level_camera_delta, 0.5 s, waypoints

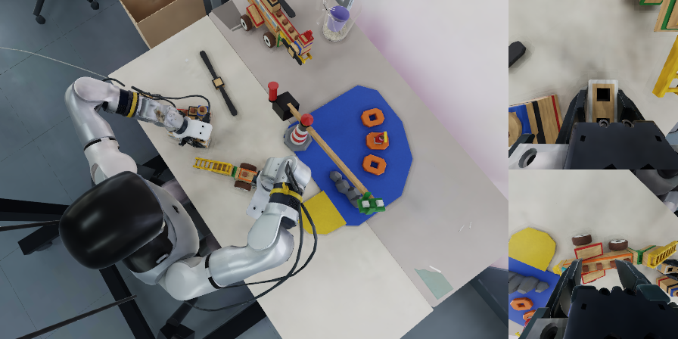R 27 770 89, -11 99 -10, -90 -6 43, 48. L -157 881 255, 47 87 -14, -29 0 -96, 31. Camera 900, 0 98 19, 100 0 0

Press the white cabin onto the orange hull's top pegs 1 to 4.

R484486501484542520498 L508428487484498485469
